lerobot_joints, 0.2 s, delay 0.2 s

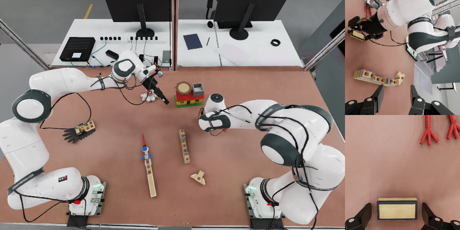R joints 49 27 -14 -129 17 155 92, 440 -229 11, 0 0 -100, -95 -33 0, 83. L joints 19 51 -64 -92 -18 110 31, 452 45 302, -60 -66 -46, -52 -11 85, 46. Camera 1 -1 1046, 44 1 -90, 1 -100 -1
{"right_j1.pos": 49.1, "right_j2.pos": 27.2, "right_j3.pos": -13.8, "right_j4.pos": -129.2, "right_j5.pos": 17.1, "right_j6.pos": 154.6, "right_j7.pos": 92.2, "right_grip.pos": 93, "left_j1.pos": 19.3, "left_j2.pos": 51.0, "left_j3.pos": -64.0, "left_j4.pos": -92.0, "left_j5.pos": -18.0, "left_j6.pos": 110.0, "left_j7.pos": 30.9, "left_grip.pos": 52}

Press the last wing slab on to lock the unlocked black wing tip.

{"right_j1.pos": 49.1, "right_j2.pos": 27.2, "right_j3.pos": -13.8, "right_j4.pos": -129.2, "right_j5.pos": 17.1, "right_j6.pos": 154.6, "right_j7.pos": 92.2, "right_grip.pos": 45, "left_j1.pos": 19.3, "left_j2.pos": 51.0, "left_j3.pos": -64.0, "left_j4.pos": -92.0, "left_j5.pos": -18.0, "left_j6.pos": 110.0, "left_j7.pos": 30.9, "left_grip.pos": 53}
